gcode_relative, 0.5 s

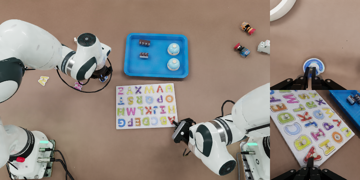R 107 -140 22, 59 35 -73, 77 -53 37, 0. L 343 228 22, 0 0 -100, 26 -96 0, 9. Camera -110 23 1043, 35 3 -93, 1 -100 -3

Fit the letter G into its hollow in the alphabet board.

T1 G91 G1 X0.0 Y0.0 Z0.0 A0.0 B0.0 C0.0 S0.1
T2 G91 G1 X-31.4 Y-23.4 Z22.2 A0.0 B0.1 C-20.7 S0.0
